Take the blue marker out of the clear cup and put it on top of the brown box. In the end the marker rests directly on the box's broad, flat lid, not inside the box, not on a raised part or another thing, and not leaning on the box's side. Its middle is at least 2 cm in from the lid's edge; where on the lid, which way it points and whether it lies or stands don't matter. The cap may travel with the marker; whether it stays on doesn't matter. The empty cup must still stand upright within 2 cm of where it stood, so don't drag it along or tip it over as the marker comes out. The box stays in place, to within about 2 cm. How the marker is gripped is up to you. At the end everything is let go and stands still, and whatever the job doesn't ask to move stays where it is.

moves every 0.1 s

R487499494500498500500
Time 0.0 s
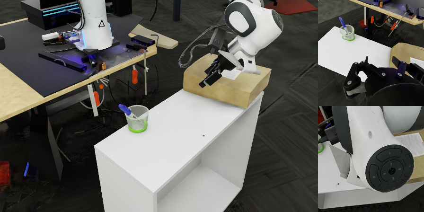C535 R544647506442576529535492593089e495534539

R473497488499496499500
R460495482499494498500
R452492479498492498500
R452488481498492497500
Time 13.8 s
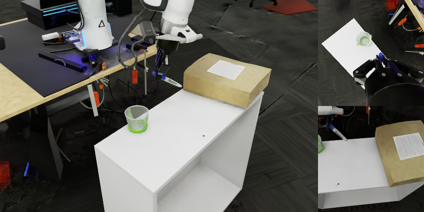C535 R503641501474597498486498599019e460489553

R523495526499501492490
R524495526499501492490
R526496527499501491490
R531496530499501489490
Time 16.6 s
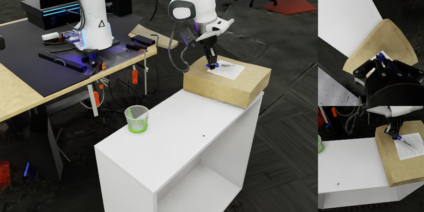C535 R561656548520598505486498599019e484503556

R507519498
R505512497
R504506496
R503502497
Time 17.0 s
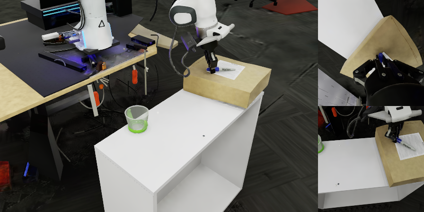C535 R562660548520598505486498599019e487506555

R502499497
R502499497
R502499497
R501499499498501499518
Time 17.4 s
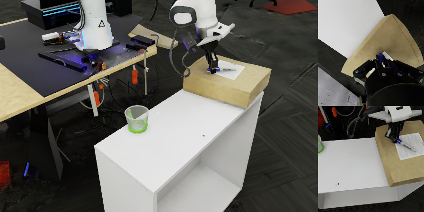C535 R563660547521598504487499599019e487507555

R500500500499500499518
R499500501499500500530
R498499500500500500522
R497494499500500500518
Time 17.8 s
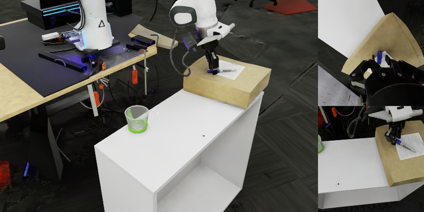C535 R563660548521598503487500599047e488506556

R497487500500500500509
R497478500500500500516
R497468500500500500510
R495458501500499501522
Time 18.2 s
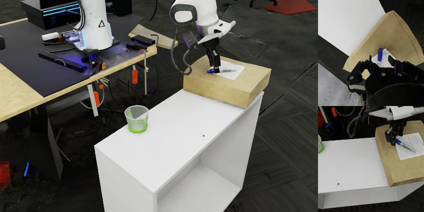C535 R565657547523597502487501599066e486505557

R492451502501499502513
R489450502501499503522
R487450501501500503512
R486464502501500503510
